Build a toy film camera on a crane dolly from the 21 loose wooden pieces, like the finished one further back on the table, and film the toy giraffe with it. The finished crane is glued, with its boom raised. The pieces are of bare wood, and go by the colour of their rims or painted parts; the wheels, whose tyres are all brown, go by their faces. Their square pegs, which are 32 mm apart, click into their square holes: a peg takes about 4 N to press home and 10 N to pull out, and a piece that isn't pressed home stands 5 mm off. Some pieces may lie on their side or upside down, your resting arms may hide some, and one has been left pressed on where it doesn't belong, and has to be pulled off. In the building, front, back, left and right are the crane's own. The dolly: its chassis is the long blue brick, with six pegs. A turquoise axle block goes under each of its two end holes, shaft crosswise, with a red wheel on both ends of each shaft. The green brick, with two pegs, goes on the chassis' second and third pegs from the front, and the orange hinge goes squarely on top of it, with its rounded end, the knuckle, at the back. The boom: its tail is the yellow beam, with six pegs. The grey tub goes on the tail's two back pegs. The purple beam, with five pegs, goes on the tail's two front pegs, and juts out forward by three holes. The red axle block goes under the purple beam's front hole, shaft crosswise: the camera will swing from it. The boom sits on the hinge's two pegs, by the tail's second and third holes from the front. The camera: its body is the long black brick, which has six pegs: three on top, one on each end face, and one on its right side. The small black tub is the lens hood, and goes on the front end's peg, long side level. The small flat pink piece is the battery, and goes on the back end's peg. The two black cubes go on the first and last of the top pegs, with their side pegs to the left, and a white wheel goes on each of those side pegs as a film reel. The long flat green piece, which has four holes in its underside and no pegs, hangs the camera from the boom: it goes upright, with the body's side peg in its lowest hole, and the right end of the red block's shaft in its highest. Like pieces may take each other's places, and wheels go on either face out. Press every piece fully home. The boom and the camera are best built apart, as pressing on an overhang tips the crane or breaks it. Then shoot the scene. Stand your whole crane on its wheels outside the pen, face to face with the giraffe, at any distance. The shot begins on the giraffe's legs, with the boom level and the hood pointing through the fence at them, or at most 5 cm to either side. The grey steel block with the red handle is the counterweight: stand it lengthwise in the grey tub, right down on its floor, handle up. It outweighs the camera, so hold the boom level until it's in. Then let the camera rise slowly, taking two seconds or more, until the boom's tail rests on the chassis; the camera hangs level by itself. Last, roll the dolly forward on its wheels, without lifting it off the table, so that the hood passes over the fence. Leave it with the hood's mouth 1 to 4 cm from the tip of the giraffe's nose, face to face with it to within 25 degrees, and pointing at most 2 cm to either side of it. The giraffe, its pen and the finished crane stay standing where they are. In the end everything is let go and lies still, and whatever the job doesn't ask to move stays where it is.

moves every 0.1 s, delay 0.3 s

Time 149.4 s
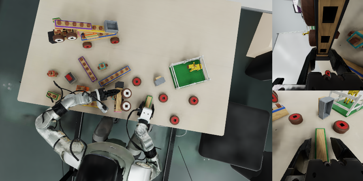C586 R517731251524550583596500472051e524709172 L479707264589540520461592494031e403679228

R504504509
R504504507
R504502504
R503500503
R502499503
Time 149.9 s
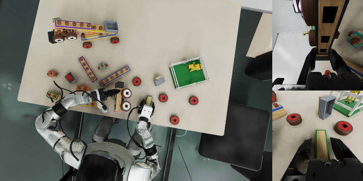C586 R517733254524551583596500472051e524710174 L479707264589540520461592494031e403679228

R502500502
R502500502
R502499501
hold
hold
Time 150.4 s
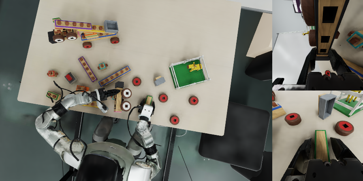C586 R518733255524550583596500471051e524710175 L479707264589540520461592494031e403679228

hold
hold
R500500500500500500460
R500500500500500500460
R500500500500500500462
R500500500500500500469
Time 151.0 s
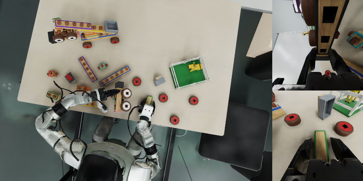C586 R518733255525550583596500471038e524710175 L479707264589540520461592494031e403679228

R500500500500500500469
R500500500500500500469
R500486500
R500473500501499499490
R500467498505494495490 L502491500493498502490
R501470495508490491490 L503482500486495504490
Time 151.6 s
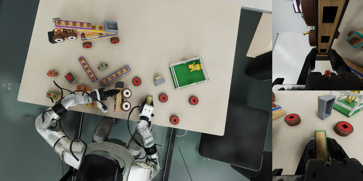C586 R519732255525550583596500471031e525709174 L479707264589540520461592494031e403678228

R505476491510488488490 L504473498480494504490
R507477490512487488490 L505472497478494504490
R509479489513487487490 L505473497477494504490
R509478489514487487490 L505474496477494505490
R507478490515487487490 L506477496477494505490
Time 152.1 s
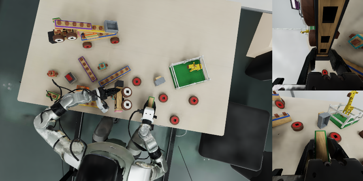C586 R521721252520539590598489483031e531704170 L479701264586548518457586474031e403675230

R506478491515487487490 L508479495478494505490
R502481492514487486490 L511483494478494505490
R498482493514487486490 L513486494478494506490
R493484493513487485490 L516492493477494506490
R490486493513487485490 L518497493477493506490
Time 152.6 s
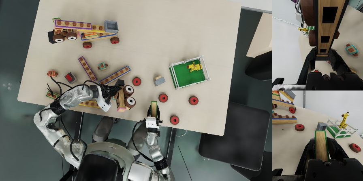C586 R524714247506519598596472499031e537695160 L482690263581559509455570444031e408671234

R486487493512487485490 L517505495477492507490
R484489493512487486490 L516509496478492507490
R480491494511487486490 L512514498478493507490
R479492494511487486490 L510517498478493506490
R477492495511487486490 L507519499479493506490
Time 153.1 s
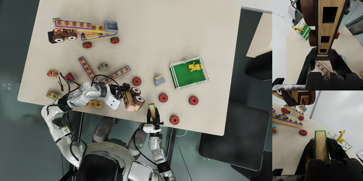C586 R519707244488499599587452510031e538691157 L491689260576565496457544421031e416670241

R477493495511488486490 L507520498479494506490
R476493495511488486490 L505522499479494506490
R476494495511488486490 L504524499479494506490
R477494496511488486490 L502525500479494506490
R478494496511488486490 L502525499479495506490
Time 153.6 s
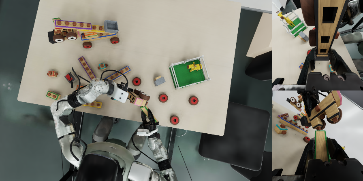C586 R509703243468486594573433515031e539692160 L495698259571567481464512408031e424672244

R480495498511488486490 L502525498479495506490
R483497499510489487490 L502524498481495506490
R489500500506492491490 L501516499486497504490
R497503504503496495490 L501507499493499502490
R503505509501498497490
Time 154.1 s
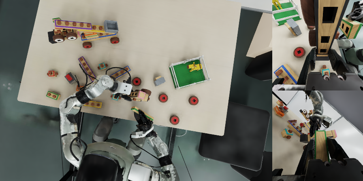C586 R499699242447479582554417513031e541693164 L496709259569565467474480406031e429677245

R505506511 L501499497
R505506510500500499490e498506507 L501499497
R504505509 L501499497
R505503509501500499490 L501498498
R506503509 L501498499
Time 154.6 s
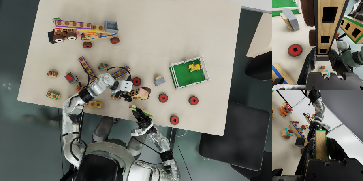C586 R498700245441479578548413513031e541695169 L495711259568564465477474406031e432678245

R505503508500500499490 L501498500
R504503505 L501498500
R503502503
R503501502
R502500501
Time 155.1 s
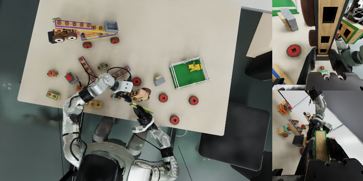C586 R498701248439479577546412512031e541696172 L496711259568564464475473407031e432678245

R502500501
R503500501
R502500501
R502500501
R502499501
R502499501
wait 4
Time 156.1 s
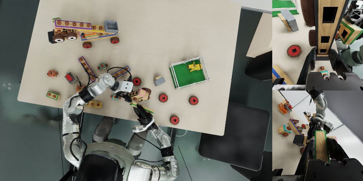C586 R499701248440479577547412512031e541696173 L496711259568564464475474407031e432678245

R500501503501499500490
R499501506
R498501508501498501490
R497501505
R498502504
R499501503
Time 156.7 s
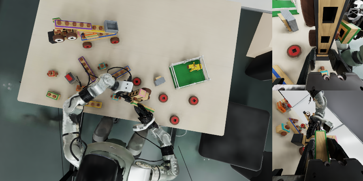C586 R499701250440478577547412512031e541697174 L496711259568564464475474407031e432678245

R499501504
R499500504
R499500502
hold
hold
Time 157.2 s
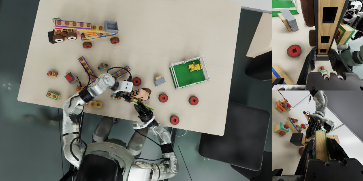C586 R499702252439478576547413512031e541698176 L496711259568564464475474407031e432678245

hold
R503502506 L501499497499502499490
R506504512499502500490 L501498493498503499490
R510507515499504500490 L503497489497505498490
R512508515499506500490 L504495484495507497490
R513507513499506499490 L504495483495508497490
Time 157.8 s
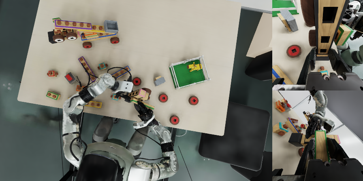C586 R499702253438477575547413512031e541698178 L496711259568564464475474407031e432678245

R511506510498507497490 L503495483495508497490
R511505510496509495490 L503495483495508497490
R511505510497508496490 L503495483495508497490
R512506510498506497490 L504495484495508497490
R510505507499504498490 L504497488497506498490
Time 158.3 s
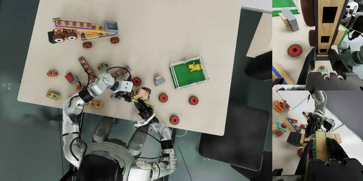C586 R499702255439476576549414513031e540699180 L495711259568564464476474407031e432678245

R507504505500503498490 L503498490497504498490
R505502502500503499490 L502498492498503499490
R503502501500501499490 L502499494499502499490
R501501499 L502500496499502500490
R499500498501499499490 L501500499500500500490
